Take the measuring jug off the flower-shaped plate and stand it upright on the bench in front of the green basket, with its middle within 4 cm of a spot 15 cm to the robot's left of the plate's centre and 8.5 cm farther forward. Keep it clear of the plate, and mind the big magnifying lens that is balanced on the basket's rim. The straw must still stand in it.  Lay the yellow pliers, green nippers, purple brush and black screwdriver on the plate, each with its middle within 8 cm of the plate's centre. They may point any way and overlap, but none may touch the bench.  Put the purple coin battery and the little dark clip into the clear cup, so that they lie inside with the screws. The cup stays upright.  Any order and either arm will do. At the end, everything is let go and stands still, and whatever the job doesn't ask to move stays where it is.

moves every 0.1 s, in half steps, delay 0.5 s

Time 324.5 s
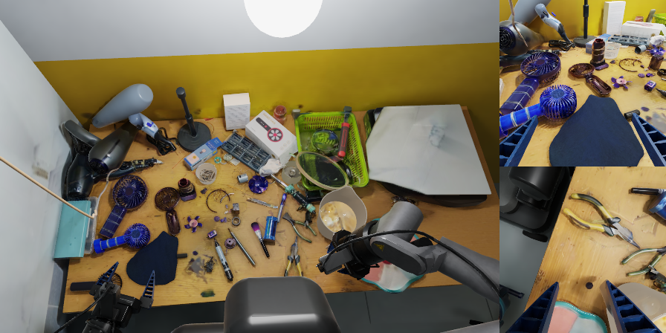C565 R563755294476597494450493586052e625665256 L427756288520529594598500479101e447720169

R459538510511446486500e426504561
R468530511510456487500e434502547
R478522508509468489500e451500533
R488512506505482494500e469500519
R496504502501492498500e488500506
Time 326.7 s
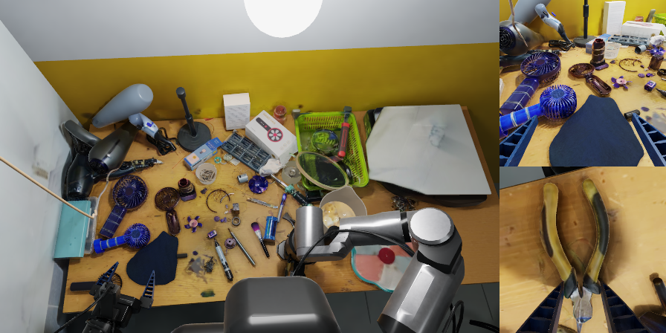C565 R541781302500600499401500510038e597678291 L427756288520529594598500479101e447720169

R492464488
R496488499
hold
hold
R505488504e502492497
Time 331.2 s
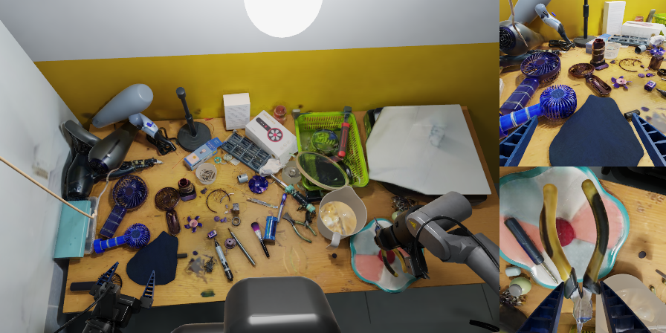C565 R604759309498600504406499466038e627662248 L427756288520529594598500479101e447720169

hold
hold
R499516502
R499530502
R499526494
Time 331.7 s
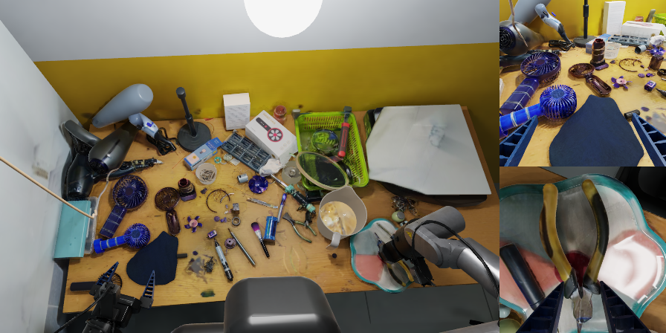C565 R610775304500600499410500456038e627666252 L427756288520529594598500479101e447720169

R501516493
R500508497500500500514
R500504497500500500511
R501502496499500502509
R501502496
R501504496
R500504497
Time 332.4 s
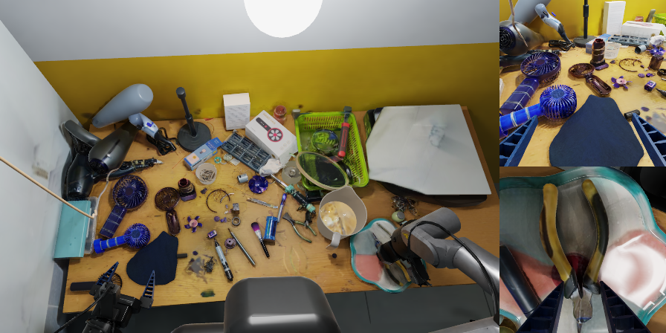C565 R610779305500600500410500456038e627668254 L427756288520529594598500479101e447720169

R501480496
R501456496
R498460503501500498474
R496478505503498500474
R497492500502498501485
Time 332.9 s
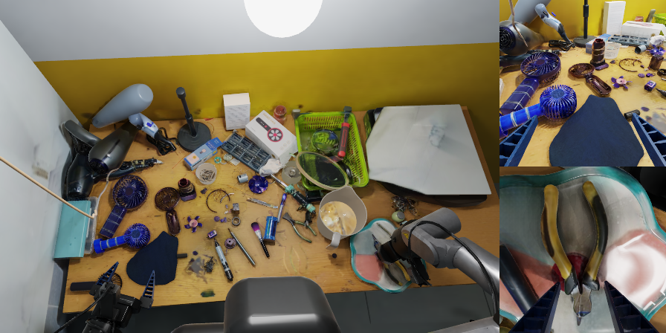C565 R610779305500600500411500455048e627667254 L427756288520529594598500479101e447720169

hold
hold
hold
hold
R479494501499500502500e499500504
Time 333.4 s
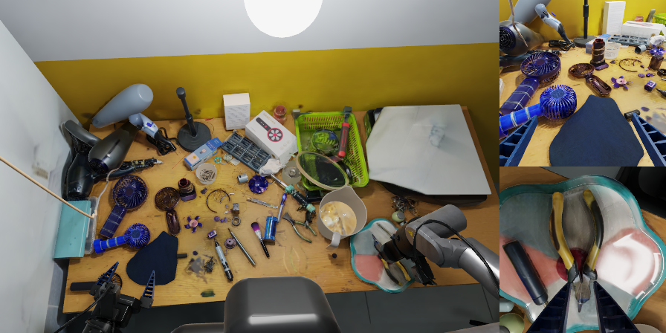C565 R611772305501600500411500455024e627665252 L427756288520529594598500479101e447720169

R430478501498496506500e496500512
R373456496497490510500e493500522
R339434484496484512500e489500530
R335420464497478508500e487500536
R356418447500474500500e485500534
R388424439503474492500e485500534
R425436443507478491500e486500530
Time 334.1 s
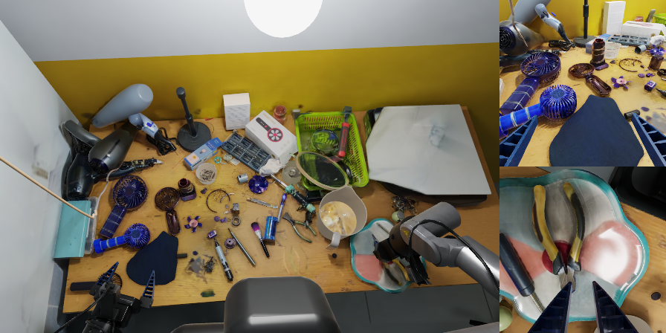C565 R601769304498600498411497455022e627665253 L427756288520529594598500479101e447720169

R455452457510482490500e489500520
R480474474508490493500e493500512
R492492488504494498500e499500504
R498498496
hold
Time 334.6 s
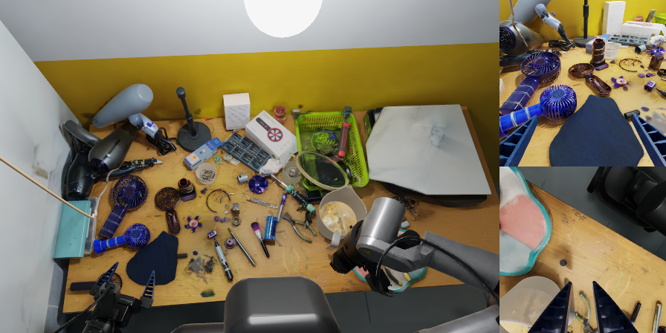C565 R567750292498600497419497441022e624665260 L427756288520529594598500479101e447720169

hold
hold
R495508506e496506512
R480526528503502500500e483514538
R464550555506504499500e464524568
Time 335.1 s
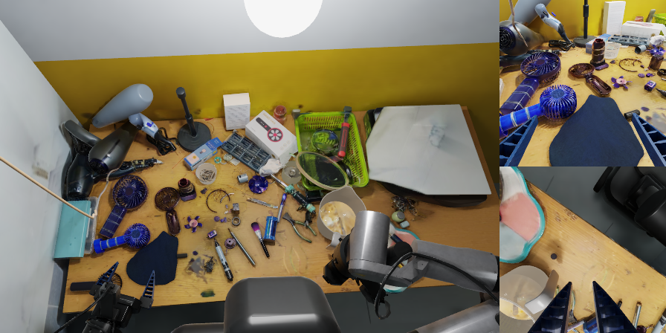C565 R563744288502600502424503435022e622665264 L427756288520529594598500479101e447720169

R452570574509504495500e442530589
R448586581514502488500e420532600
R449594580518496484500e405528598
R458590576521490481500e397522584
R468576572523486480500e401514567
R478556559524486483500e417508547
R489532537514490488500e446504526
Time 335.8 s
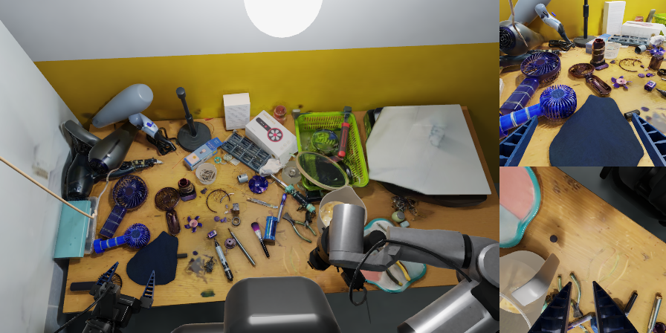C565 R555756301505599509422509439022e614670276 L427756288520529594598500479101e447720169

R496512515505496494500e477500510
R501502506
hold
hold
hold
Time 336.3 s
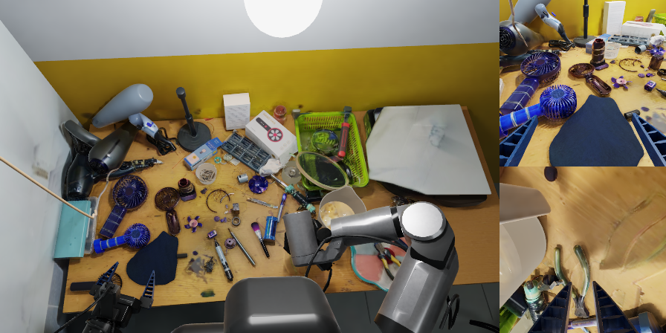C565 R546774319517594529430532437022e592674294 L427756288520529594598500479101e447720169

R499506504490502497500
R498512506479504494500
R494510513479506494500
R493510512481506492500
R495514509491504495500
R496518505
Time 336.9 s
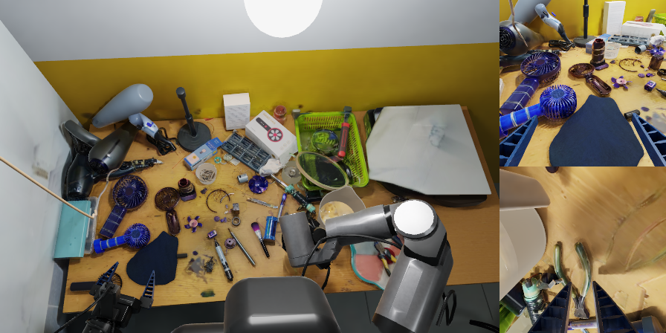C565 R546776319519594528431534436022e589675295 L427756288520529594598500479101e447720169

R500516497
R501514498
R500508500499500502478
R501504498497500500478
R501502498498502499491
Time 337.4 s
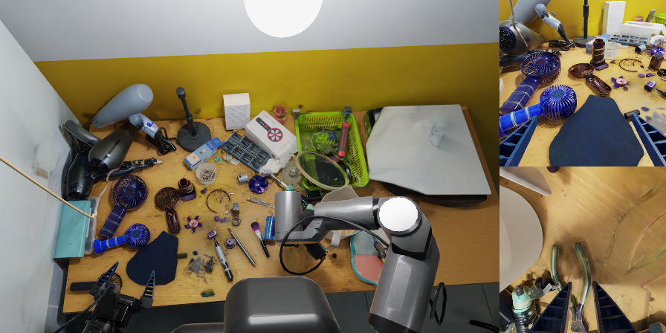C565 R545779321525596514431528434022e583676298 L427756288520529594598500479101e447720169

R501502498500502500491
R501502498500500500491
R496500482
R493498467
R493498464
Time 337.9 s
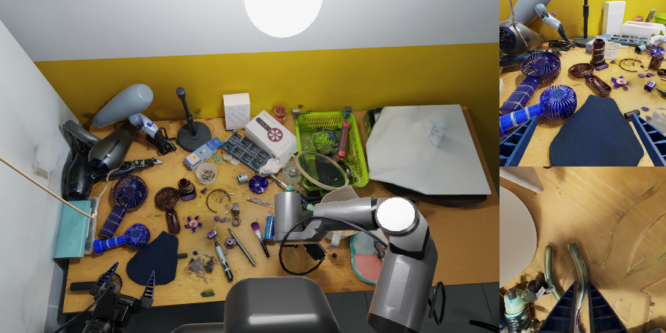C565 R545781321525596514431527434010e583678298 L427756288520529594598500479101e447720169

R495498478
R494478485
R492458488
R492468497
R496488502
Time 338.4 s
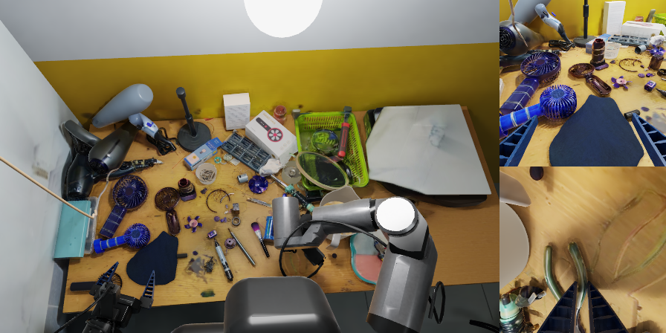C565 R544781317525596513430527434010e582677298 L427756288520529594598500479101e447720169

hold
hold
R504486488499502502491e511488496
R515452458492508507491e534462483
R528418420485512509491e560436466
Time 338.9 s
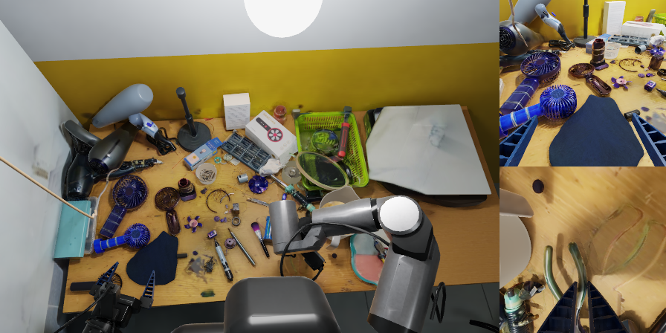C565 R543775314525596513430528434010e583674297 L427756288520529594598500479101e447720169

R536398393485512509491e577424448
R540400381488508508491e578426437
R539418393489506507491e569442435
R528450430495504503491e544466454
R511480476e519486479
R502494497
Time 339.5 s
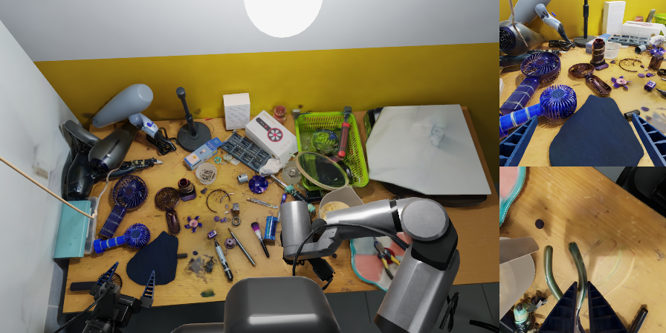C565 R547764300522597503425519437010e591666293 L427756288520529594598500479101e447720169

hold
hold
hold
R510504503e513504493
R544512509497504500491e541514471
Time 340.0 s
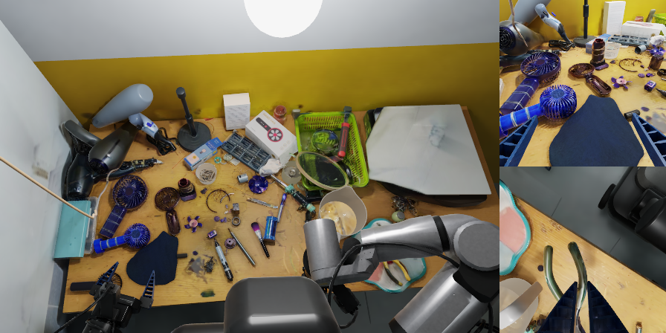C565 R554750282519598496422512439010e603656282 L427756288520529594598500479101e447720169

R585524509494508498491e572526445
R618534499494514495491e585530422
R632536482492516491491e579526410
R622528469490514490491e560518415
R580518469492510494491e536510442
R535510485495506496491e514504476
R509504495
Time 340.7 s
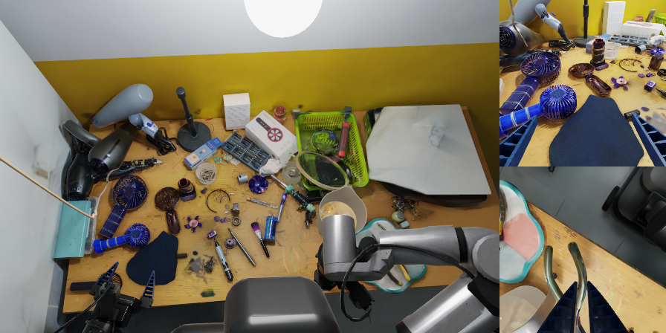C565 R566753284519598495421512440010e612658275 L427756288520529594598500479101e447720169

hold
hold
hold
R504510511503506500491e500504503
R515534540512518497491e497514513
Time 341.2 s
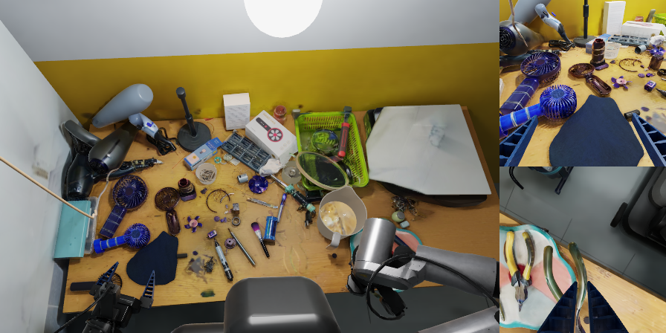C565 R586758279524596488417514446010e623662260 L427756288520529594598500479101e447720169

R529560566521530493491e497526523
R541574568522534492491e496536528
R541572555519530492491e497536523
R529552531512520494491e499526514
R511524509504508498491e499512504
R501506498
hold
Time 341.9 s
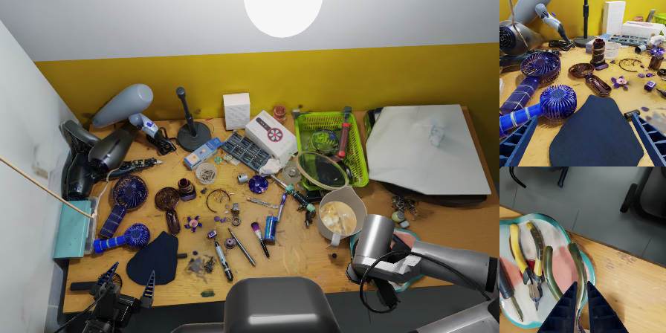C565 R591766290526596496411523461010e623665263 L427756288520529594598500479101e447720169

hold
hold
R499516502
R499530502
R501522496
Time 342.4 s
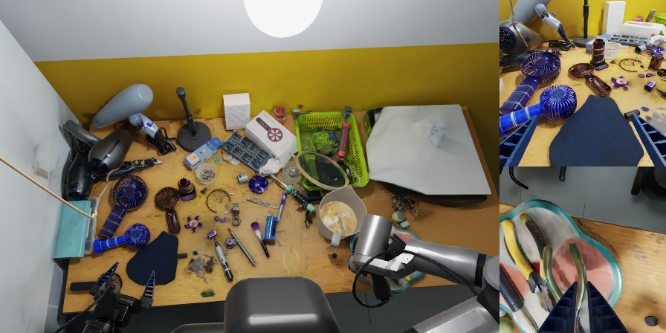C565 R596774296529596500408528474010e622670266 L427756288520529594598500479101e447720169

R502512494
R501508498
R501506498500500500514
R501504498500500500513
R501502498499500502510
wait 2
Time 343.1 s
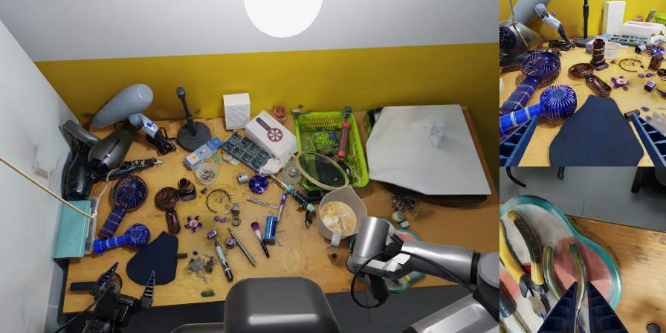C565 R595778296529596501407528474010e622672267 L427756288520529594598500479101e447720169

hold
hold
R501476498
R501452498
R498464506
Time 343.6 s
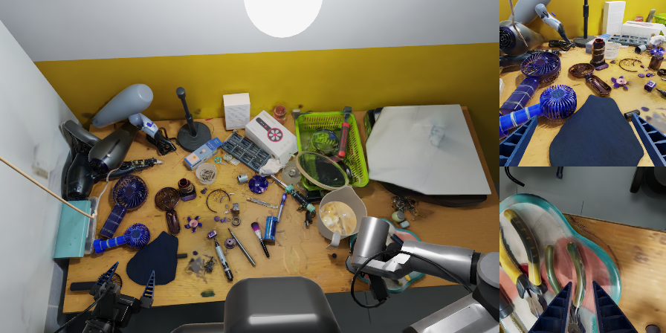C565 R595779296528596501407527474022e622672267 L427756288520529594598500479101e447720169

R497488508
hold
hold
hold
hold
hold
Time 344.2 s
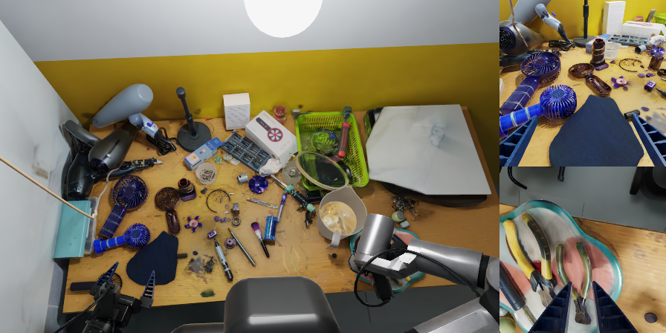C565 R596773296528596500407527474022e622669265 L427756288520529594598500479101e447720169

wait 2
R476488501500500503500e495498506
R418462501500498513500e488496518
R357430494501494524500e479490529
R334406478500488528500e474486536
R350398458499482524500e471482536
R389412450498480516500e474484530
R436444465500484510500e482488519
R474478487502492504500e492494507
R494496498
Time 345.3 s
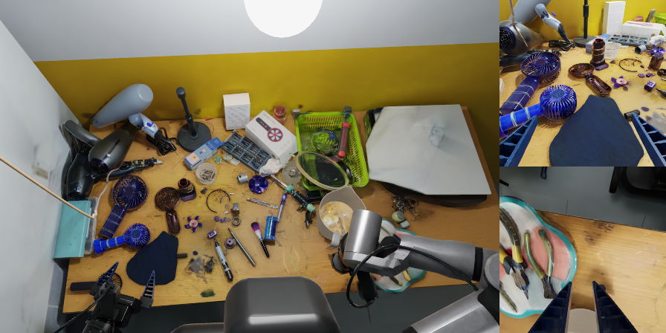C565 R576763293517599499405516473022e620668269 L427756288520529594598500479101e447720169

hold
hold
hold
R494506508e495504506
R472520526502502504500e482514526
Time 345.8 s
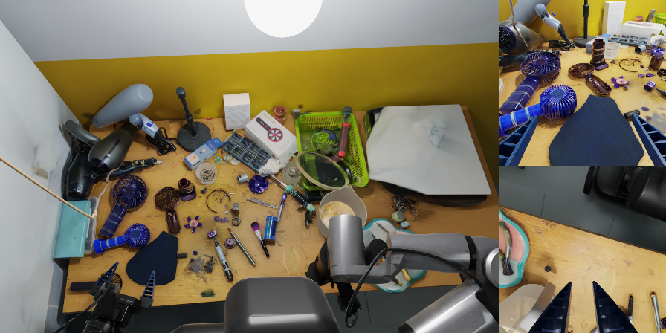C565 R556748285506600499407505462022e615665274 L427756288520529594598500479101e447720169

R445538551505502507500e461528549
R422558560507502508500e443542565
R407574562508502509500e427554570
R400584556507498508500e418560565
R400588543507496508500e414560557
R407582531508496506500e421556542
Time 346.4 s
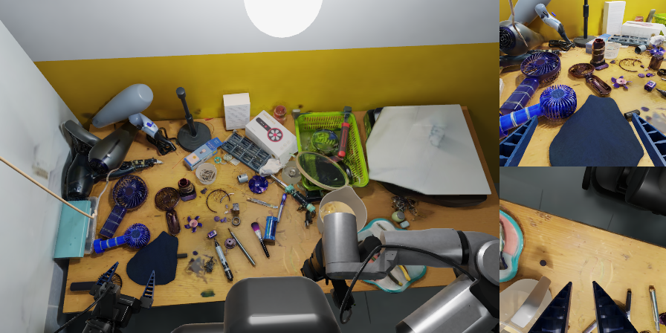C565 R552750289505600501407505463022e612667278 L427756288520529594598500479101e447720169

R428566517505496504500e435546527
R457542506503498502500e460528515
R486518502e486512504
R498506499
hold
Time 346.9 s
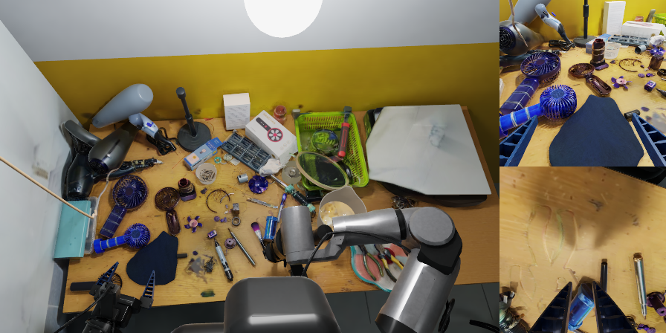C565 R527769305496599511408501462022e594679293 L427756288520529594598500479101e447720169

hold
hold
hold
hold
hold
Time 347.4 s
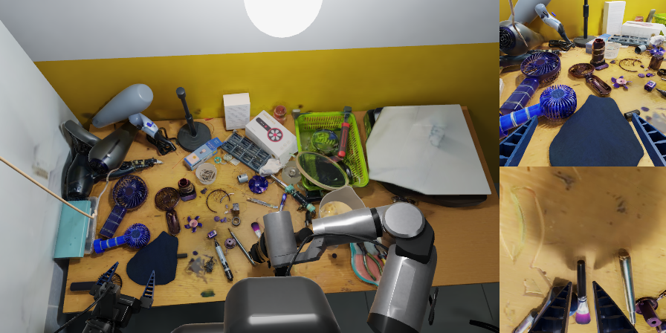C565 R519776307495599513408500461022e585685297 L427756288520529594598500479101e447720169

hold
R500520503
R499536504
R501530498
R501516496
R500510497e495492503
R500506497500500500478e495490503
R502500501500498500478
R500500500500498500490
R501500498500500500491
R503500500498500499491
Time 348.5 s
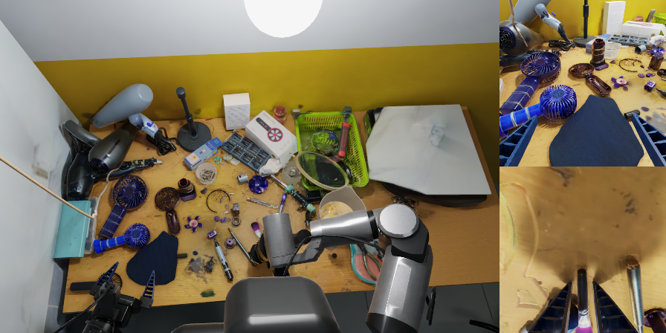C565 R519781307495599513408500461022e585688297 L427756288520529594598500479101e447720169

hold
R487476490
R476452479
R477460487
R488484498
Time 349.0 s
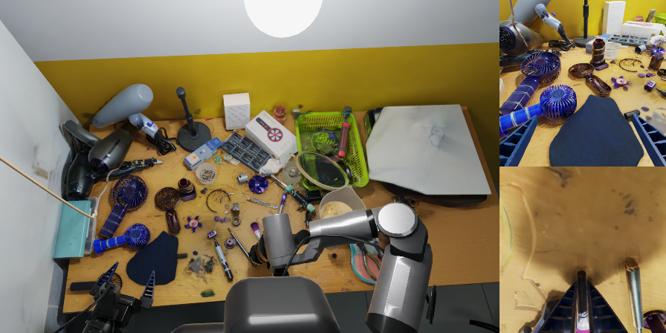C565 R518781307494599513408500461010e584687297 L427756288520529594598500479101e447720169

hold
hold
hold
hold
hold
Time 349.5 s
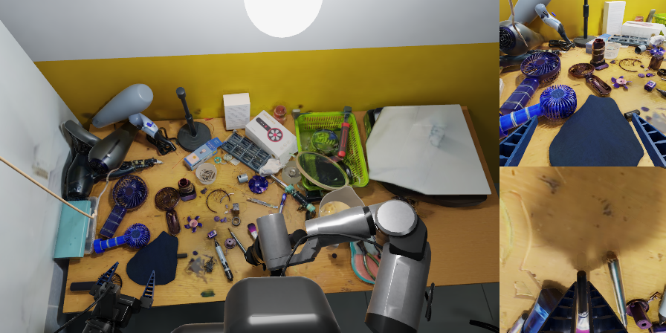C565 R516776305495599512408500461010e582684298 L427756288520529594598500479101e447720169

hold
R499486502500498503491e507494498
R492448507498492506492e519478495
R487406513498486509492e530460491
R485382516500482513492e537452486
R488388508502482514491e536456483
R492422507503488510491e526470487
R498466503502494504491e512486494
R500492503
hold
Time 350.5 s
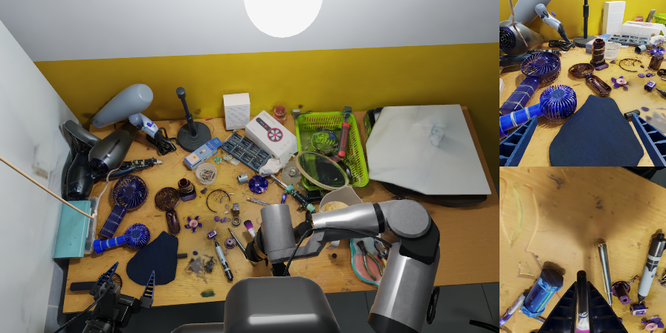C565 R514763305490599509412495453010e585679297 L427756288520529594598500479101e447720169

hold
hold
R506500505e507498498
R520498511e516496492
R538498520e530494485
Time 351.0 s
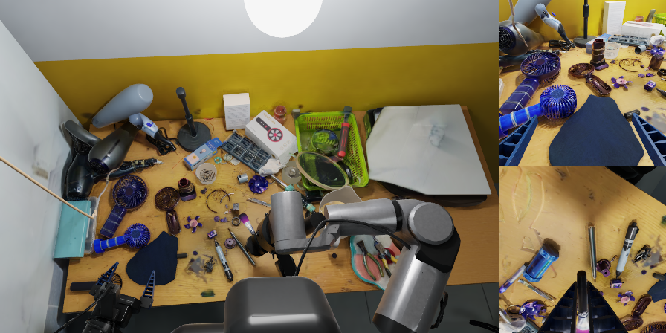C565 R512750306484598509416491446010e590674295 L427756288520529594598500479101e447720169

R556496529500502497492e540492478
R574496533e549490470
R588494537498504496491e559486460
R601490537498506496491e564484451
R612488535e569482442
R622484530e570480431
R627482524e567480423
